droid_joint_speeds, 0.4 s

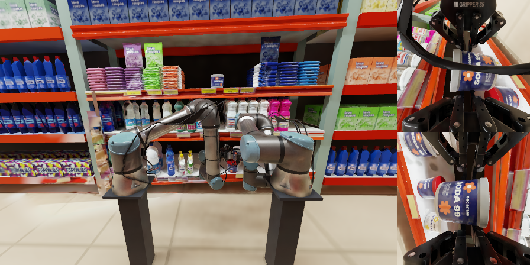R joints 83 -6 140 -301 -96 92, 440 -302 -145, 95 -23 -22, 21 -6 98, 16. L joints 23 -20 106 -255 -69 -100, 481 -192 -146, 69 -70 -20, -20 7 -98, 15. Camera -559 14 277, 97 4 -25, 4 -100 -2

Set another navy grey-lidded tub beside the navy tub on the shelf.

[0.41, -0.53, 0.15, 0.39, -0.25, 0.06, 0.83, -0.03, -0.32, 0.42, -0.07, 0.19, -0.05, 0.82]
